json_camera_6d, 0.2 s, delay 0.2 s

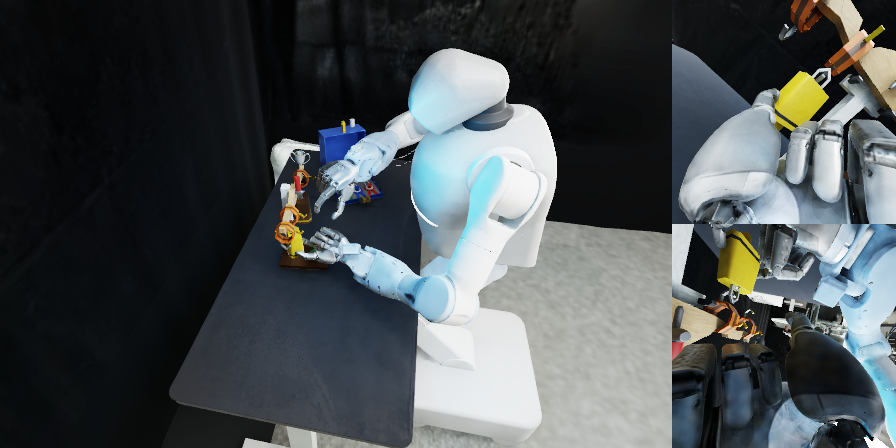R -33 -34 1113, -45 89 6, 69 30 66, 55, tips -60 -60 201, -57 -124 201, -27 -76 98, -7 -80 92, 11 -87 83. L -115 59 1172, -83 -20 -52, -29 -64 71, 58, tips -55 63 200, -55 134 200, -22 76 100, -3 78 94, 16 85 83. Camera 973, 0 -74 -67
{"right": {"position": [-0.033, -0.034, 1.113], "rotation": [-0.575, -0.338, 0.745, 0.686, 0.296, 0.664], "gripper": 0.055, "thumb": [-0.060, -0.060, 0.201], "index": [-0.057, -0.124, 0.201], "middle": [-0.027, -0.076, 0.098], "ring": [-0.007, -0.080, 0.092], "little": [0.011, -0.087, 0.083]}, "left": {"position": [-0.115, 0.059, 1.172], "rotation": [0.478, -0.741, -0.472, -0.294, -0.641, 0.709], "gripper": 0.058, "thumb": [-0.055, 0.063, 0.200], "index": [-0.055, 0.134, 0.200], "middle": [-0.022, 0.076, 0.100], "ring": [-0.003, 0.078, 0.094], "little": [0.016, 0.085, 0.083]}}

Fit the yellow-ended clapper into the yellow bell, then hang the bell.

{"right": {"position": [-0.033, -0.034, 1.113], "rotation": [-0.576, -0.338, 0.744, 0.686, 0.296, 0.665], "gripper": 0.057, "thumb": [-0.060, -0.060, 0.201], "index": [-0.057, -0.124, 0.201], "middle": [-0.027, -0.076, 0.098], "ring": [-0.007, -0.080, 0.092], "little": [0.011, -0.087, 0.083]}, "left": {"position": [-0.121, 0.060, 1.174], "rotation": [0.478, -0.740, -0.474, -0.294, -0.643, 0.707], "gripper": 0.015, "thumb": [-0.055, 0.063, 0.200], "index": [-0.055, 0.134, 0.200], "middle": [-0.022, 0.076, 0.100], "ring": [-0.003, 0.078, 0.094], "little": [0.016, 0.085, 0.083]}}
